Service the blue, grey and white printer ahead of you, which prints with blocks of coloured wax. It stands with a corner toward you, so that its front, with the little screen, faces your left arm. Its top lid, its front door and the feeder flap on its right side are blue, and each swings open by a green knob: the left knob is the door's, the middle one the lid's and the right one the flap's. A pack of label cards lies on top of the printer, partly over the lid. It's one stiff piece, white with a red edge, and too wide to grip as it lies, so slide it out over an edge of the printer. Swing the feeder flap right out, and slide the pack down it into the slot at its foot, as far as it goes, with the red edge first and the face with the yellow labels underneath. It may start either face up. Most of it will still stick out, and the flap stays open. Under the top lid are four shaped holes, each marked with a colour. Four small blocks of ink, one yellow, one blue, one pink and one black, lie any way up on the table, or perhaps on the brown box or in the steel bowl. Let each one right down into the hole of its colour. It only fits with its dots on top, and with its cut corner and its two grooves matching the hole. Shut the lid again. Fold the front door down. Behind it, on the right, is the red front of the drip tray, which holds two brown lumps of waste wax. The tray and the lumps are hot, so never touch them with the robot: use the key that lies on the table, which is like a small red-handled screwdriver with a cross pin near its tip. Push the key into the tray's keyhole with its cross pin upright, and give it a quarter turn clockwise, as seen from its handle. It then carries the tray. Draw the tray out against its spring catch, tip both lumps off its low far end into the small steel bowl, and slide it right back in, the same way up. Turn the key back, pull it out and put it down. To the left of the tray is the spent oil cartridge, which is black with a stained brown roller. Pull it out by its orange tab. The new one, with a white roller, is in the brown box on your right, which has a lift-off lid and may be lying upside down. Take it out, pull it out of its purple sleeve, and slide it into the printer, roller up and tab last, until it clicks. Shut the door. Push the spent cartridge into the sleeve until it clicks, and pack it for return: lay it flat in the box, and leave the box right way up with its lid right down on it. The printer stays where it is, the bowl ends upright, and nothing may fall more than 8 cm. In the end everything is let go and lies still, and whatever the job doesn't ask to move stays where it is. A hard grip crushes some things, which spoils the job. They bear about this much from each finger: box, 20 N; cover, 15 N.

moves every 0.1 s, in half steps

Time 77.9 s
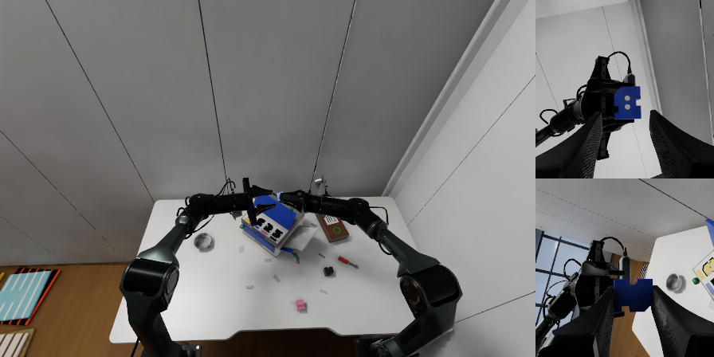C549 R511663371408520534531590529034 L506662368595517525479479596043

L541514520501498503500
L536514522
L528512520
L517508515502498501493
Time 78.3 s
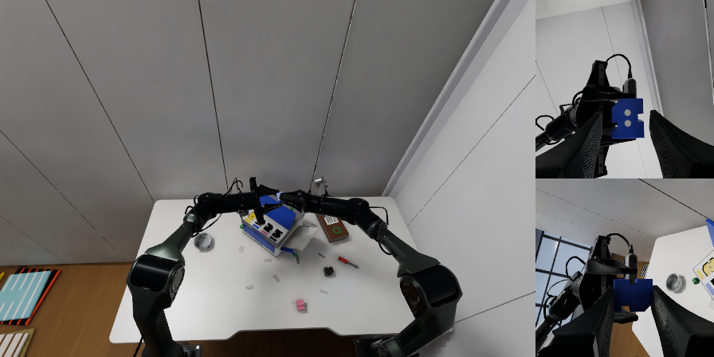C549 R511663371408520534531590529034 L511663370595517525479479595042

L510506511502498501493
L506506510
L505506507
L505506507
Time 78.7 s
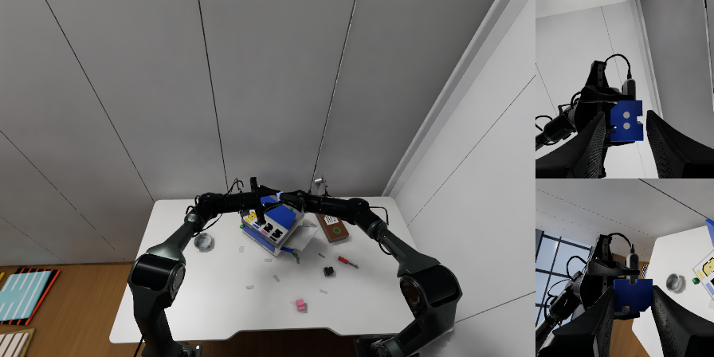C549 R511663371408520534531590529034 L511664370595517525479479595038

L505506507
L504504506
L503502504
hold
